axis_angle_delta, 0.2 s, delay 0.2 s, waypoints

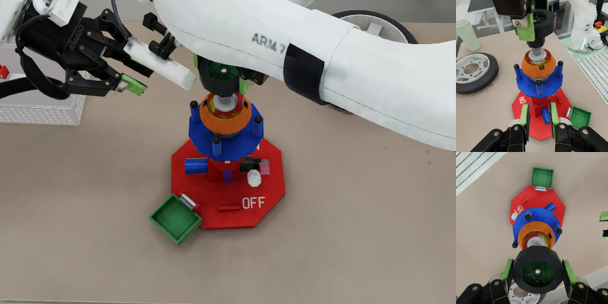R 394 10 314, 0 0 -100, 57 82 0, 63. L 425 127 258, -22 -84 -50, -97 26 0, 26. Camera -13 -8 861, 47 2 -88, 2 -100 -1

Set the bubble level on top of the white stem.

right position: -0.1 -0.1 -0.4; rotation: 0.76 -0.37 -0.53 0.2; gripper: 2.3
left position: 0.0 0.0 0.0; rotation: -0.89 0.36 -0.27 0.2; gripper: 2.6
